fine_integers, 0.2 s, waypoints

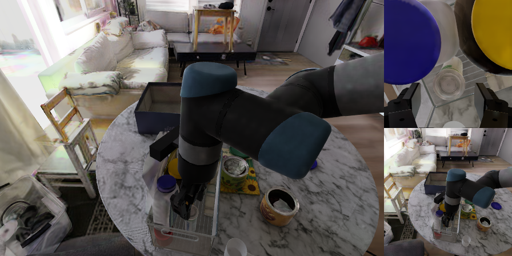R 519 240 125, -3 9 -100, 31 -95 -9, 49. Camera 349 394 518, 60 -51 -62, -63 -78 3
51901,24030,12464,-30132,-4864,221,4867

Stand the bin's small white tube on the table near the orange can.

51930,24048,11009,-30142,-4833,219,4900
